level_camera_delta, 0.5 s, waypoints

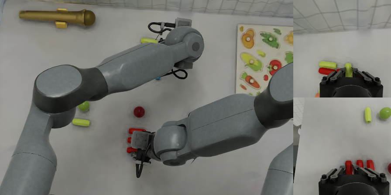R -42 1314 153, -35 93 4, 9 -1 100, 18. L 68 1316 481, -10 92 37, 99 13 -6, 18. Camera 1331, 0 97 23, 100 0 0

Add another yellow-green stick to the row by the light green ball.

R507446508500510499515 L475436482497518497482
